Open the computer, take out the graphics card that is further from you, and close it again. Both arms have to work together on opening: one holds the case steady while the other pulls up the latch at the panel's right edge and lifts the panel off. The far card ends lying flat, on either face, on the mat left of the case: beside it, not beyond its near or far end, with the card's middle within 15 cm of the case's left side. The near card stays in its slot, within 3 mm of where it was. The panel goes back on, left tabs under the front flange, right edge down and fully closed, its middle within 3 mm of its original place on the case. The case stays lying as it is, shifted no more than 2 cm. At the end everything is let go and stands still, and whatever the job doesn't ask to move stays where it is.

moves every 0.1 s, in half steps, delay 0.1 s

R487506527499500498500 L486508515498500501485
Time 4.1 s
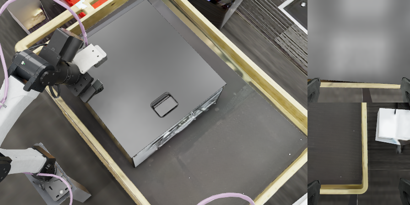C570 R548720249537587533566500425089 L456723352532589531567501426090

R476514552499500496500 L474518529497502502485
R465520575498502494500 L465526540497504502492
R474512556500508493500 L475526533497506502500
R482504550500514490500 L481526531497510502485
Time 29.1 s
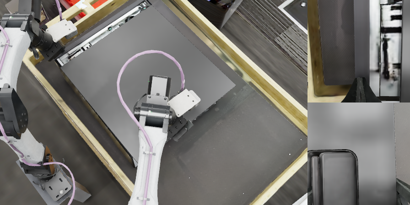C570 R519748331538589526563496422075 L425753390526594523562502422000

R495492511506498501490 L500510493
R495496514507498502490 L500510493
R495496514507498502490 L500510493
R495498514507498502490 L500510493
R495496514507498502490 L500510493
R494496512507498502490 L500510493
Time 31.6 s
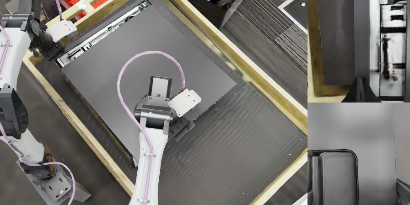C570 R520747331539588528564496423075 L425753390526594523562502422000

R497446517528500514490 L500510493
R494448519529500513490 L500510493
R491450521528502514490 L500510493
R488452528528502514490 L500510493
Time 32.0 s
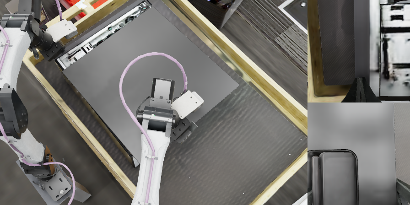C570 R522746329540588527564495424075 L425753390526594523562502422000

R486454532531502515490 L500510493
R485454533531502515490 L500510493
R485456533531502515490 L500510493
R485456533528502514490 L500510493
R485458533528502514490 L500510493
R483462535528502514490 L500510493
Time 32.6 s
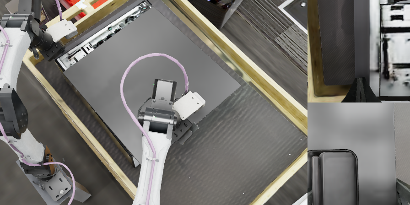C570 R522744328539588528565495424075 L425753390526594523562502422000

R488468534527504513490 L500510493
R494474532523506508490 L500510493
R500480530518508504490 L500510493
R504488526514508502490 L500510493
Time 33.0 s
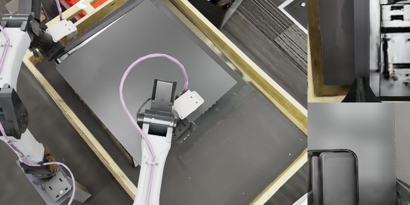C570 R519741329534588534566504425075 L425753390526594523562502422000

R507496522510506500490 L500510493
R506506518504502499490 L500510493
R503510515 L500510493
R503510515 L500510493
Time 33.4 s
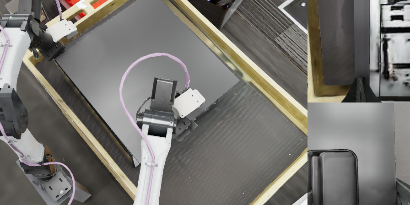C570 R520739330534587536564507423075 L425753390526594523562502422000

R503510515 L500510493
R503510515 L500510493
R503510515 L500510493
R503508515 L500510493
R503508515 L500510493
R503508515 L500510493
R503508515 L500510493
R503506515 L500510493
R503502515 L500510493
R502496513506500498490 L500510493
R504490512509500499490 L500510493
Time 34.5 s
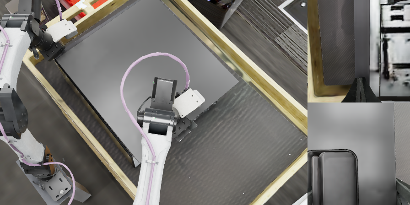C570 R520741331534587535563506423075 L425753390526594523562502422000

R503488510509500499490 L500510493
R501488512509500499490 L500510493
R530488503509506499490 L500510493
R560488494509514499490 L500510493
R585488485508520497490 L500510493
R579488487508518497490 L500510493
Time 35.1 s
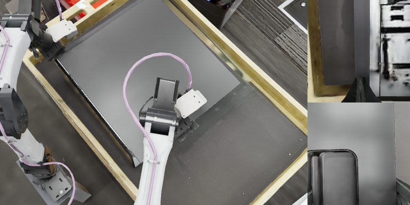C570 R522741330534588534562506422075 L425753390526594523562502422000

R586488482506520495490 L500510493
R582488480506520495490 L500510493
R581488478506518495490 L500510493
R558488488506512495490 L500510493
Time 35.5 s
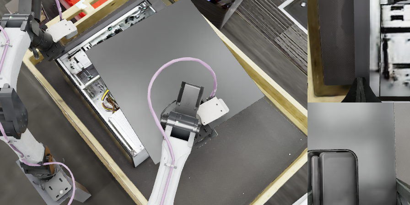C570 R538741325538588529551506414075 L425753390526594523562502422000

R560488484506514495490 L500510493
R568488478506516495490 L500510493
R580488471506518495490 L500510493
R565488477506516495490 L500510493
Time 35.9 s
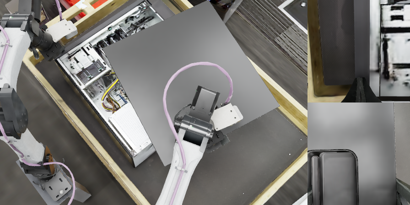C570 R545741321540588526545506411075 L425753390526594523562502422000

R570488471506516495490 L505492496490492497500
R571488468506518495490 L510476500485482493500
R576488465505518494490 L517460503483476490500
R557488476505514494490 L517458503489480491500
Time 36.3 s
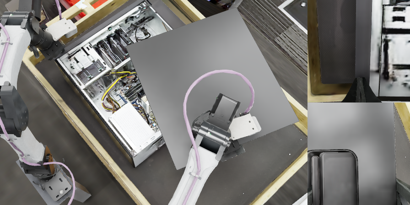C570 R557741314543588522534506406075 L425753390526595518567496426000

R560488471505514494490 L525446504493478490514
R566488464505516494490 L530434510498476487505
R573488457505518494490 L536424518502472486500
R560488466505516494490 L530432520505478486500
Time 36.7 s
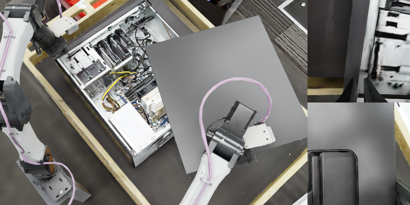C570 R565741309545587518527506404075 L428751389526596511574487433004

R563488461505516494490 L541444512503476488506
R565488457504518495490 L550454508502474486506
R571488451504518495490 L564456506501470484506
R554488466504514495490 L551456512505476486500
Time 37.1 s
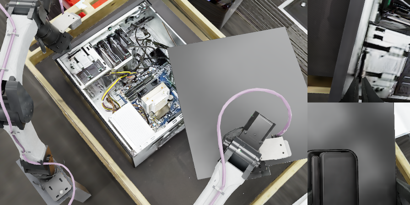C570 R574741300547587514518506402075 L433748388528596508580481443003

R557488459504516495490 L551456512505474486505
R557490453504516495490 L554456513507472485500
R564490446504518495490 L565456512505468484500
R549490459504514495490 L555456514508476484500
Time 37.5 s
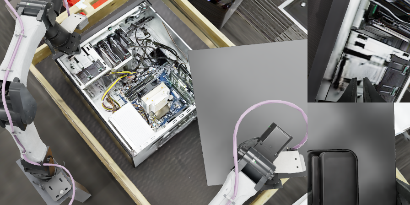C570 R583741291548587509508506400075 L442748385530595505587475457006

R553490451502516493490 L555458514508474484500
R554490448502516493490 L558458515508470484500
R560492439501518494490 L567458513505468484500
R547490456501514494490 L557460513508474484500
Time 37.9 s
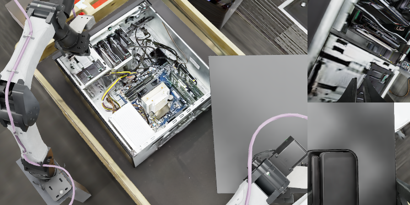C570 R589741283548587505499506400075 L448747384532595504590471468006

R534490475502508493490 L564460510504470482507
R521492495501504494490 L576460509503462480507
R511494509 L567460510504468482500
R506494515502496496490 L579462507503466480500
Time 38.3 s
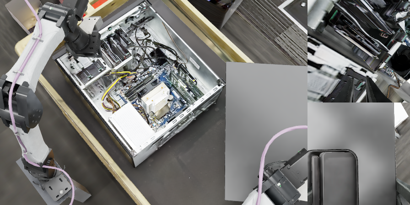C570 R594740276549587501492506400075 L458747381535594503592466482013

R506494515504496495490 L583460509501460477500
R505494514 L568462512503464480500
R508494511 L577462511502462479506
R509496509 L584462510501458477506
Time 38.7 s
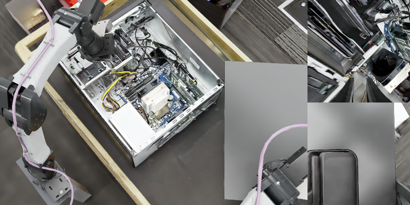C570 R594740277549587502493506400075 L469747379538592504592462501015

R510494507 L571462513502466479500
R510494507 L580462511501464477500
R510494507 L585464512498458477500
R510494507 L573464516502464479500
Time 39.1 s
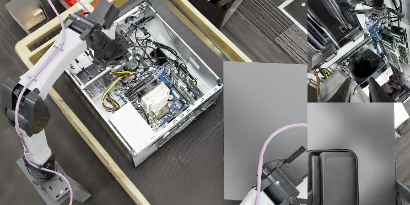C570 R594740277549587502494505400075 L478747376541591504589459517018

R510494507 L583462511501462477507
R510494507 L587460514500458476507
R510494507 L573460519502464479500
R510494507 L581460515501462477500
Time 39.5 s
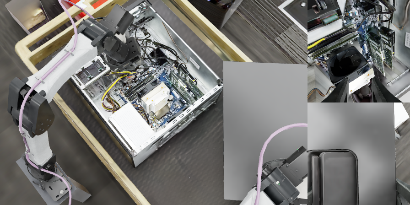C570 R594740277549587502494505400075 L489748373545589505583457535025

R510494507 L587454518500458476500
R510494507 L577448521505464476500
R510494507 L587448521507464475507
R510494507 L594448523506462474507
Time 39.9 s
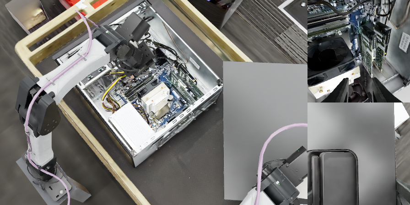C570 R594740277549587502494505400075 L499750370546588504575458551027

R510494507 L580446528507466475500
R510494507 L585460532510474476500
R510494507 L583472536512478479500
R510494507 L584478538513482481500
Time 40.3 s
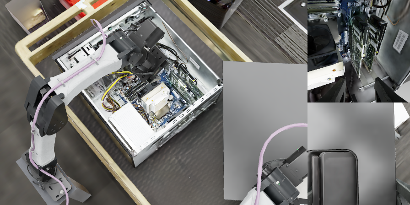C570 R594740277549587502494505400075 L509753369548587506566459563032

R510494507 L580480538514488482500
R509494509 L569474537516492481500
R509494509 L560464538519494481500
R510494507 L553458538519494481500
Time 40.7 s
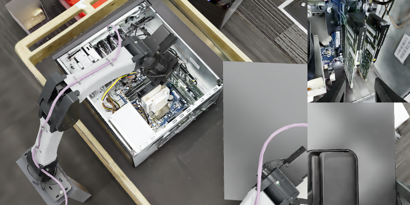C570 R594740277549587502494505400075 L517760370547588507563461567032

R510494507 L552452537519496481500
R510494507 L549452533519498481500
R509494509 L545452531519498481500
R510494507 L542452531519498481500
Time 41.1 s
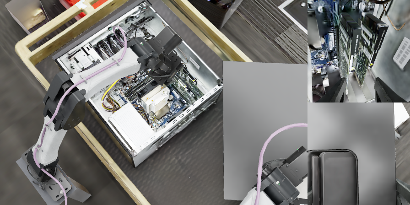C570 R594740277549587502494505400075 L521763371547588507562461568032

R510494507 L542452531519498481500
R510494507 L544452530517498483500
R509494509 L541448529517498483500
R510494507 L537444527517500483500
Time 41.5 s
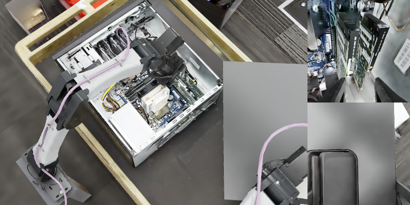C570 R594740277549587502494505400075 L523765372548588508562460568032

R510494507 L532440526518500484500
R510494507 L530438528518500484500
R509494509 L530440528518500484500
R509494509 L528444524515500484500
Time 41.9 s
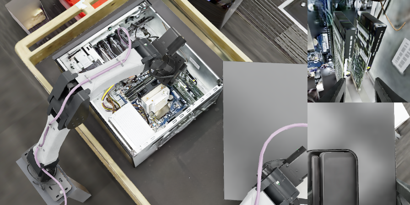C570 R594740277549587502494505400075 L523764372548587509562459567032

R510494507 L523452521515500487500
R510494507 L515466514510500490500
R510494507 L509476509507500492500
R509494509 L505480504504500495500
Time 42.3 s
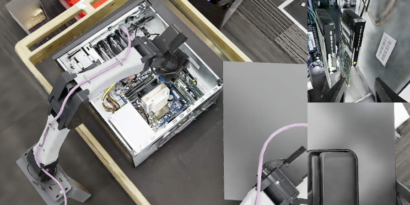C570 R594740277549587502494505400075 L526760375552584513559453565032

R510494507 L501484502
R510494507 L500486500
R510494507 L500488500
R509494509 L499488498
R509494509 L499488498
R510494507 L499490498
R510494507 L499490498
R510494507 L499492498
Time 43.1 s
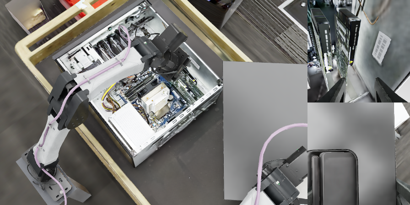C570 R594740277549587502494505400075 L527759375553583514559452565032

R510494507 L500496500
R510494507 L500500500
R509494509 L500504500
R509494509 L500504500
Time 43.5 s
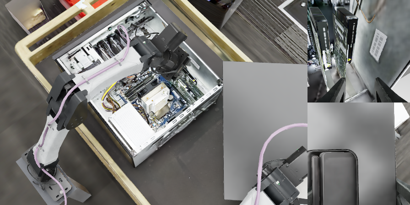C570 R594741277549587502494505400075 L527758375554583514558451565032

R510492507504500495490
R510492507504500495490 L500504500
R511490509504500495490 L498504501
R511490509505500494490
R511490509505500494490
R511490509505500494490
R511490509504500495490 L504524505498500504500
R511490509504500495490 L508546511496502505500
R511490509504500495490 L512566516496502508500
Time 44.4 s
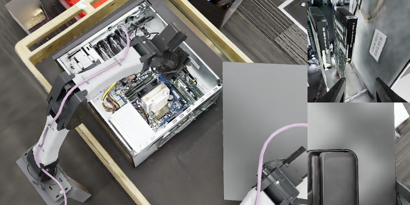C570 R593741277549587501494505400075 L527757375554583515558450565032

R511490509505500494490 L513594518491502511500
R511490509504500495490 L511600512491504514500
R511490509504500495490 L508588507491504511500
R511490509504500495490 L506570505494504509500
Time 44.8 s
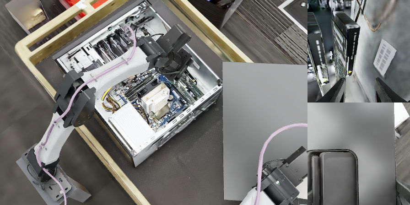C570 R594741277549587502494505400075 L529765377552585513560454565032

R509492506504500495490 L505558504495502506500
R506496505 L508560504496502505500
R506498505 L508568504495502506500
R506498505 L504564502495502506494
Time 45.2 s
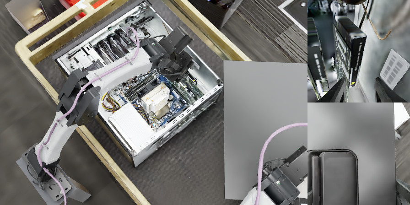C570 R594740278550587502494506400075 L530770378551586512561455565032

R508498504 L499558498495502506494
R506498505 L498548497496502505490
R506498505 L495544494496502505493
R506498505 L496544495496502505477
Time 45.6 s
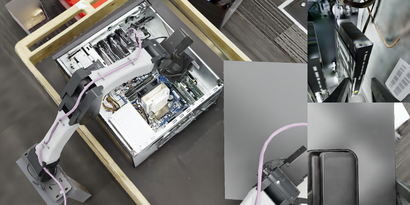C570 R594740278550587502494506400075 L530772378549586511562457566022

R508498504 L499542498498502504480
R508498504 L505536504500502500493
R506498505 L508538507
R506498505 L508538507
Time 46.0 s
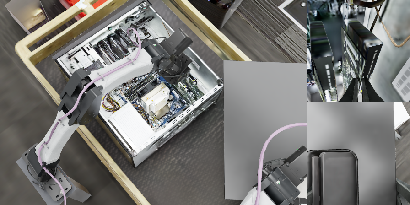C570 R594740278549587502494506400075 L529773376548587509563459566004

R506498505 L508538507
R508498504 L507524510
R508496504 L507512510503500500497
R508494507504500495490 L508500511
R509492509504500495490 L508488511
R510490507505500494490 L508488511
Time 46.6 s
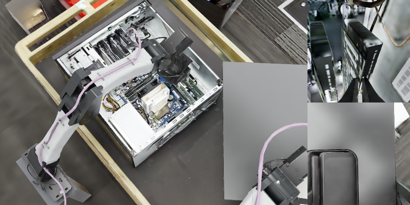C570 R594741277549587501494505400075 L529773376547588508564459566004

R510488507505500494490 L508490511
R510488507505500494490 L508490511
R509488509505500494490 L510490510
R510488507505500494490 L510490510
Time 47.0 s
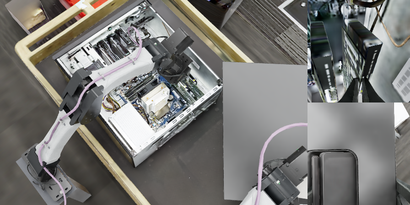C570 R594741277549587501494505400075 L529773376547588508564460565004

R510488507505500494490 L508490511
R510488507505500494490 L507466512
R509488509505500494490 L505444514505498496497
R509488509505500494490 L505446514505498496497
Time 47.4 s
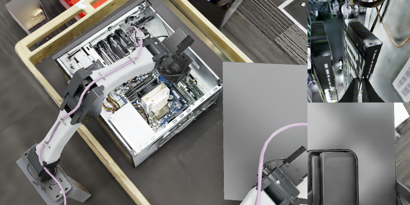C570 R594741277549587501494505400075 L529773376545589507565462565004

R509490509505500494490 L505446514508498494497
R510490507505500494490 L505446514509498491498
R510490507505500494490 L505446514509498491498
R511488509505500494490 L505446514507498490498
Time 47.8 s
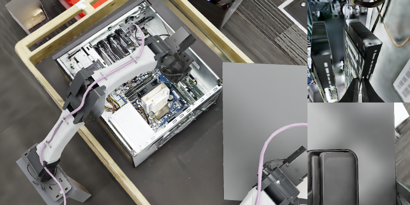C570 R593742277548588501494504400075 L529773376543590506566464565004

R510486510505500494490 L505446514507498490498
R510486510505500494490 L505448514509498489498
R511486509505500494490 L505450514507498490498
R511486509505500494490 L505452514507498490498
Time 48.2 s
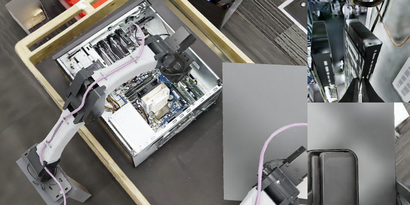C570 R593742277548588501494504400075 L529772376543590506567464565004

R511486509505500494490 L505454514507498490498
R511486509505500494490 L504470509507498492498
R511486509505500494490 L493524490496500505498
R511486509505500494490 L492576476487502517498
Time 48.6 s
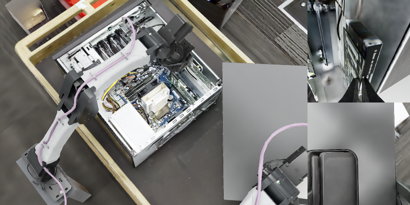C570 R593742277548588501494504400075 L531756381553583515560450563003

R511486509505500494490 L492588479486502518498
R511488509505500494490 L493580483487502517498
R509490509504500495490 L495566484488502514498
R508494507 L498542487491502509498
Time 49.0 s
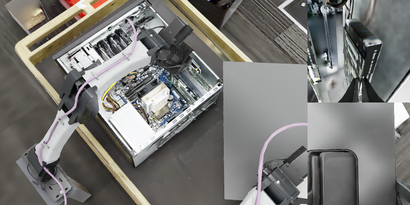C570 R594741278549587502494505400075 L530762380550586513562454564003

R508496507 L496516491496502505498
R508498504 L495498494
R508498504 L496492498
R506498505 L496492498
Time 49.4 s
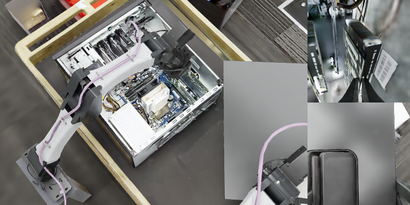C570 R594740278549587502494506400075 L530767379547588510563458565003

R506498505 L497492500
R506498505 L499492498
R508498504 L500492500
R506498505 L501490502
